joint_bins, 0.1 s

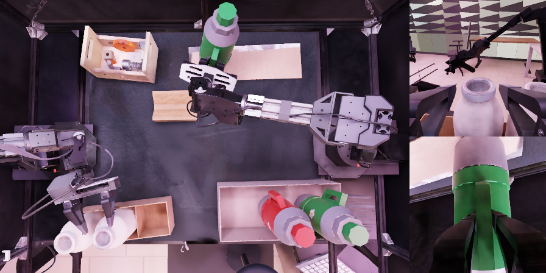R joints -12 29 -14 -44 79 -74, 257 -27 147, 67 -16 -73, 29 96 6, 14. L joints 10 -25 65 91 -87 -52, -188 266 243, -97 -23 -1, -23 97 0, 55. Camera -13 -3 857, 7 0 -100, -2 -100 0

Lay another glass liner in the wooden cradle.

129 127 130 126 127 127 0 128 128 128 128 128 128 244
